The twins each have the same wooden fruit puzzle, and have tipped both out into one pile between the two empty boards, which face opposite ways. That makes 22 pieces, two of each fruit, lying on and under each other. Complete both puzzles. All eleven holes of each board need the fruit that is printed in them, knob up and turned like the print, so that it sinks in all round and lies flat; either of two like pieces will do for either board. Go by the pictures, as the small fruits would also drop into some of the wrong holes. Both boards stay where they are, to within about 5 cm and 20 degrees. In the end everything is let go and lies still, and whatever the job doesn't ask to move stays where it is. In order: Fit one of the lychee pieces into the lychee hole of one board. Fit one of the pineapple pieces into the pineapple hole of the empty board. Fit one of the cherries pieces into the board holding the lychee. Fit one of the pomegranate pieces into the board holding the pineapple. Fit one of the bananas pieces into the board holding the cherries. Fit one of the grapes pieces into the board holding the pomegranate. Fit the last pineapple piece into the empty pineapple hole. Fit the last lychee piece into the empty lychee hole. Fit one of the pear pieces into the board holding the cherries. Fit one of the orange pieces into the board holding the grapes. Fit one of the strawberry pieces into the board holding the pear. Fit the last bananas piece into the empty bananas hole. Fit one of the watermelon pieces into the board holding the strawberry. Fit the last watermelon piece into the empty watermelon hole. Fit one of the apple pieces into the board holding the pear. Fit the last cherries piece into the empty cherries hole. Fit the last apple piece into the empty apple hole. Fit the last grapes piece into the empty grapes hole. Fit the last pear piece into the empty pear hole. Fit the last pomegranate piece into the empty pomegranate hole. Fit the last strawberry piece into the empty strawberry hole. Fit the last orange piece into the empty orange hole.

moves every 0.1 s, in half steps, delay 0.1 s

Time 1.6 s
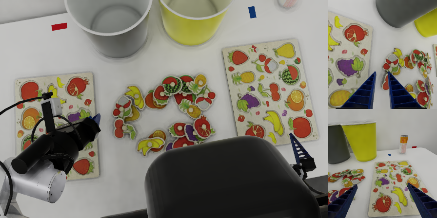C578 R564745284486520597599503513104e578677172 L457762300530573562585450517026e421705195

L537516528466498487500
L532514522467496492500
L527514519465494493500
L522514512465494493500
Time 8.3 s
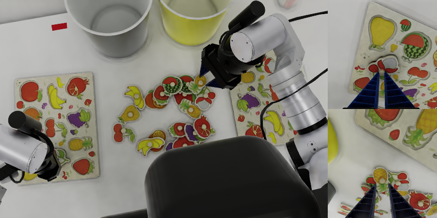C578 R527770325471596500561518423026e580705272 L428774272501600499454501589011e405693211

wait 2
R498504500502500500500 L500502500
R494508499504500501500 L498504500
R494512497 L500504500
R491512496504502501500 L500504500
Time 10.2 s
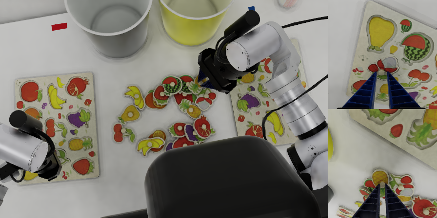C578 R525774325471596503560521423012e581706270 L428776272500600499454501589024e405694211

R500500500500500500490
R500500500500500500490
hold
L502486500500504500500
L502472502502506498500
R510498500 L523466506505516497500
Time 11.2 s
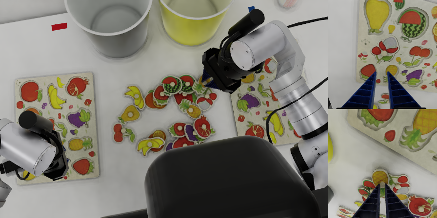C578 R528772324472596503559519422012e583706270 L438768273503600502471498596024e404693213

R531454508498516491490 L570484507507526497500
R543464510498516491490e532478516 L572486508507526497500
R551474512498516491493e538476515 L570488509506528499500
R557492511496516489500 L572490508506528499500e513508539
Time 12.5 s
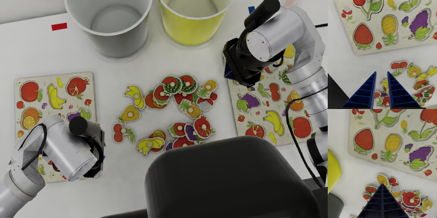C578 R542764327483599502546510412003e589701273 L461764276507599508502492600024e409697223

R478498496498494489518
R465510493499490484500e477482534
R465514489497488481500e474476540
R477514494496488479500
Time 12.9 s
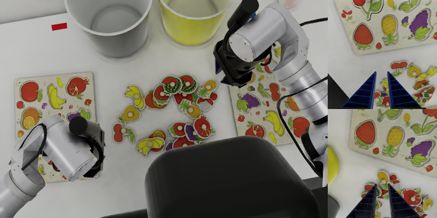C578 R537764326491600501550505414024e585699277 L461764276507599508502492600024e409697223

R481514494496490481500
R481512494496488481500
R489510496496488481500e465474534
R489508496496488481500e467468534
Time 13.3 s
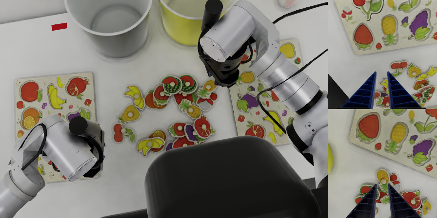C578 R533766325505600498557495418024e577696284 L461764276507599508502492600024e409697223

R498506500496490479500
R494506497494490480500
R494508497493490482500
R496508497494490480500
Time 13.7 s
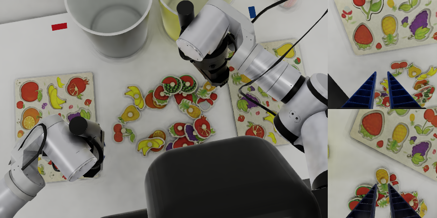C578 R531768324519598495562484423024e569691289 L461764276507599508502492600024e409697223

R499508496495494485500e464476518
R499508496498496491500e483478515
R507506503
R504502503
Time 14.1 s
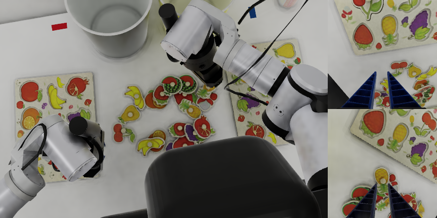C578 R531769324528596493563477426024e562687291 L461764276507599508502492600024e409697223

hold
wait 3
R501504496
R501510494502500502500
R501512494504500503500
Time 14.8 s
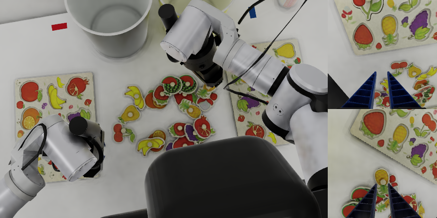C578 R531770324528596494563477426024e562687291 L461764276507599508502492600024e409697223

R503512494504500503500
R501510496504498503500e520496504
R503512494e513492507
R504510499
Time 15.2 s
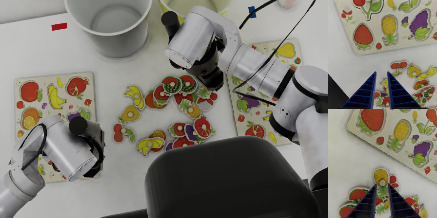C578 R531772322526597496564480426024e565688291 L461764276507599508502492600024e409697223

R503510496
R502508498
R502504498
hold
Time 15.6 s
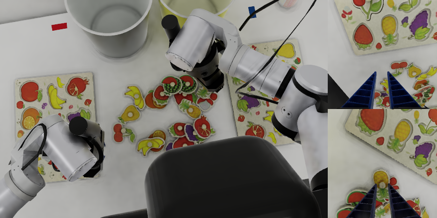C578 R531774322526597496564480426024e566688291 L461764276507599508502492600024e409697223

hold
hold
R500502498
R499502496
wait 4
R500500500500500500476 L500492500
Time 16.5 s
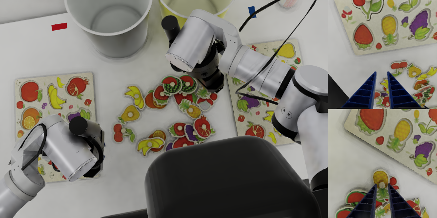C578 R531774322526597496564480426024e566688291 L461764276507599508502492600024e409696223

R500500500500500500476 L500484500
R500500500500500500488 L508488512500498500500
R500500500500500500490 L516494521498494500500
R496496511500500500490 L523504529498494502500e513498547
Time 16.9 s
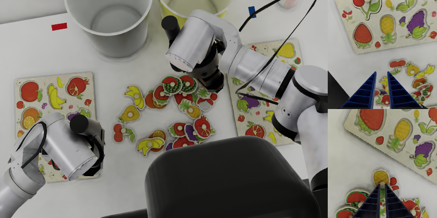C578 R531774322526597496564480426011e566688291 L462762277506599508502492600024e409696226

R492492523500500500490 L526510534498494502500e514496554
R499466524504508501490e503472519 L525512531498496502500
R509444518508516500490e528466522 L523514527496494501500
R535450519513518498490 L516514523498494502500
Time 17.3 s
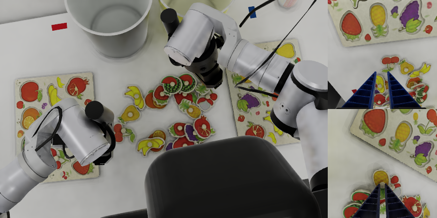C578 R531770325526597496561481423011e566685293 L467764283505600507498494600024e413697234

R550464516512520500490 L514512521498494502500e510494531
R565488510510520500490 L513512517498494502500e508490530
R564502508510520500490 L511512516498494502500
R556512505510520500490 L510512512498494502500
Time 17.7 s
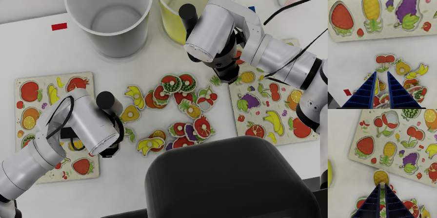C578 R542764327527596501549487414011e578683293 L469766287503600505494495600024e416697240

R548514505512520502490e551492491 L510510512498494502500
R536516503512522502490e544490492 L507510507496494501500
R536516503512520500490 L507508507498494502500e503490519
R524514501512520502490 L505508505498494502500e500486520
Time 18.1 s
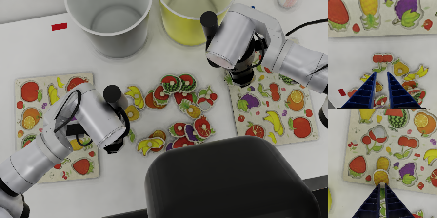C578 R551767328526596505534495406011e587682291 L471768290502600504490497599024e419698243

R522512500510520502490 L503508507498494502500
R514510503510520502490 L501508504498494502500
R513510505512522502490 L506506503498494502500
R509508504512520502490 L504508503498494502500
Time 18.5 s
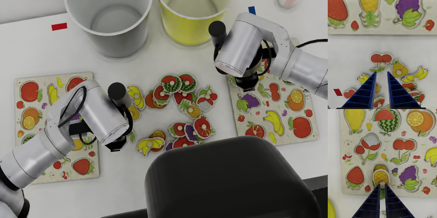C578 R555770328527596508520503402011e592684288 L472769291501600502487498599024e420696246

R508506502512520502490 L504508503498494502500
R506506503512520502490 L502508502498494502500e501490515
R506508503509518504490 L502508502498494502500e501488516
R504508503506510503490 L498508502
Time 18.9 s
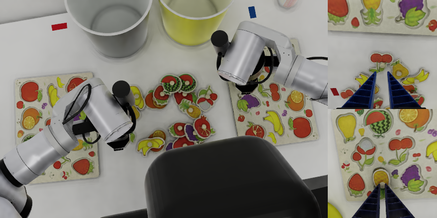C578 R557772328527596512505511401011e594685286 L473771291500600501483499599024e421696248

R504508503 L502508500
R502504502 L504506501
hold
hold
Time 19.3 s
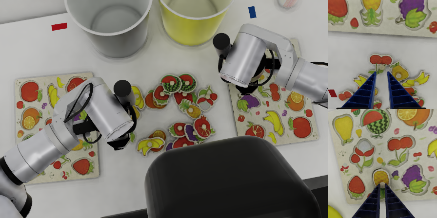C578 R557773328527596513502513401011e594686285 L472772291499600500482499598024e421695248

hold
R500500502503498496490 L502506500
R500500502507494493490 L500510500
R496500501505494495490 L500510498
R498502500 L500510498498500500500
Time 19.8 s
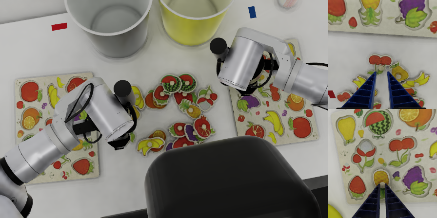C578 R557774329529594516504515401011e594687285 L472773292499600501482499598024e422696248

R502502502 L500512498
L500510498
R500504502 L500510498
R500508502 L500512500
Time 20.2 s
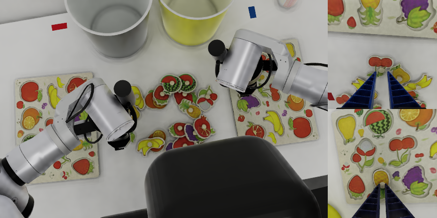C578 R557774329529594516505515401011e594687285 L472775292499600500482500598024e422696248

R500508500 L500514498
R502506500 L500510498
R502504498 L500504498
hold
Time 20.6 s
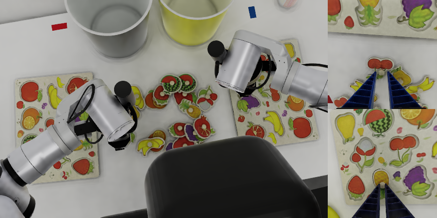C578 R557775329529594516505516401011e593687285 L472776292499600500482500598024e423697248

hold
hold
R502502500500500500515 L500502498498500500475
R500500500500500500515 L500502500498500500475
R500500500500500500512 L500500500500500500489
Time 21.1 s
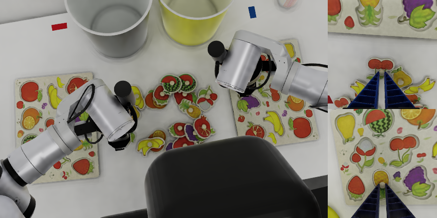C578 R557775329529594516505516401018e593687285 L472777291499600499482501598011e423697248

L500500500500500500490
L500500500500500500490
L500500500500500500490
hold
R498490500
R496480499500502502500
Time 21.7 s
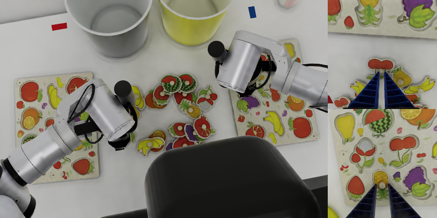C578 R557775329529594516505515401024e594687285 L472777291499600499482500598011e423697248

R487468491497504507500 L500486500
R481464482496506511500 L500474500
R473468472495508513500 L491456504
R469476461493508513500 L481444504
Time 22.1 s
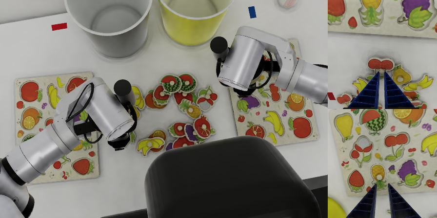C578 R554769325525596513501513401025e596686285 L472773291499600499482501598011e421696248

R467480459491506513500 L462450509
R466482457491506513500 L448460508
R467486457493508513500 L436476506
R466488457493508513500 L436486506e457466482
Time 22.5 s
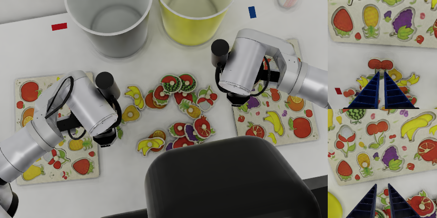C578 R547766316516598506495507400025e597686284 L464764292499600499482501598011e415690247

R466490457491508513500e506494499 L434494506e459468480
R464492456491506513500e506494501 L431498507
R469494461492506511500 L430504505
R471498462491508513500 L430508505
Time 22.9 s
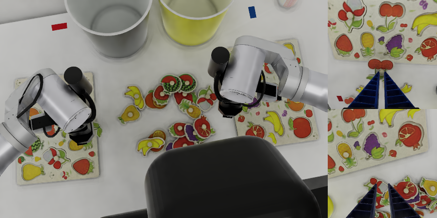C578 R540764307508600499489500401025e599686283 L450763293499600499483500598011e408685243

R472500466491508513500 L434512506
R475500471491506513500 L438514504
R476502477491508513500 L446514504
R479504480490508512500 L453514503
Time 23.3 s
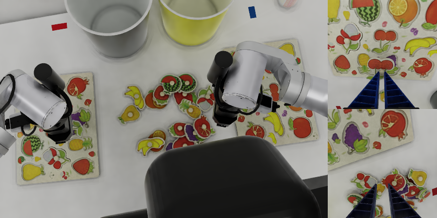C578 R535764301499600493485493401025e600688281 L437766294499600499483500598011e404682239

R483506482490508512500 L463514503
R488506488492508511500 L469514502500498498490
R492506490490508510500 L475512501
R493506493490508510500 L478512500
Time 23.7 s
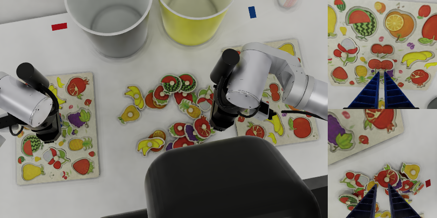C578 R531765297490598486481484403025e601689279 L430769295500600500482500598011e402681237

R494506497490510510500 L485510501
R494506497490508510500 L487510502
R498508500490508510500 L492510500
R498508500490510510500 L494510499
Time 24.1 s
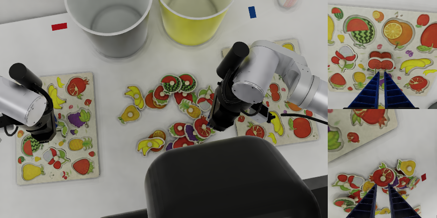C578 R530767295482596479478475406025e602691276 L427771295500600500482500598011e402682236

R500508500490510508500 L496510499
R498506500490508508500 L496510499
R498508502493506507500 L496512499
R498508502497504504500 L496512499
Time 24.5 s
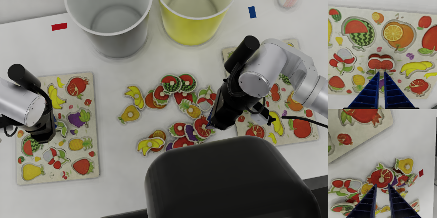C578 R529768294475593473474467409025e603692275 L426773295500600500481500598011e403682236

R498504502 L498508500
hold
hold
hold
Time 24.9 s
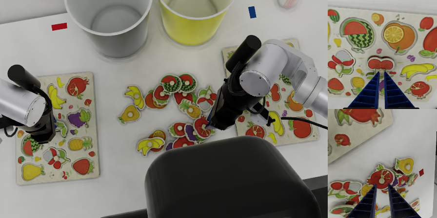C578 R529769294474593472474466410025e603692274 L426774295500600500481500598011e403683236

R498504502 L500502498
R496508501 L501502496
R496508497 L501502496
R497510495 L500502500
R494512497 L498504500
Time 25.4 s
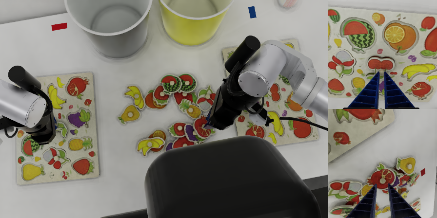C578 R528770295474593473473466410025e602693274 L426774294500600500482500598011e403683236

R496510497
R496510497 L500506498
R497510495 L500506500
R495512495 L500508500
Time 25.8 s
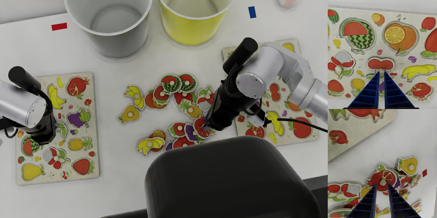C578 R527772294474593473473466410025e601694274 L426775294500600500482500598011e403683236

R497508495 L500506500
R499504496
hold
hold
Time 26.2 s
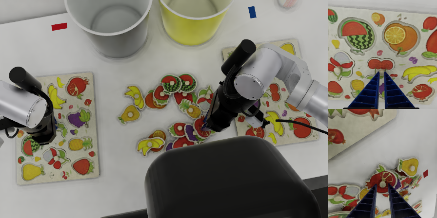C578 R527773294474593473473466410025e601694274 L426776294500600500482500598011e403684236

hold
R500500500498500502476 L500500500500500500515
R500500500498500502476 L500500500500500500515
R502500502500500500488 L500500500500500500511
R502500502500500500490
